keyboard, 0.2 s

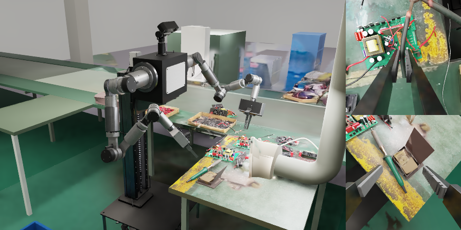R 103 700 1363, 62 78 7, 25 -11 -96, 66. L 474 749 1820, -22 94 -26, -75 0 66, 9. Base. Camera 851, 0 34 94, 100 0 0

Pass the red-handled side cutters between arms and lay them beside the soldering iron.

R> d22 f4 w47 k1 q10 j4 x11 L> a35 f1 s38 e3 x9
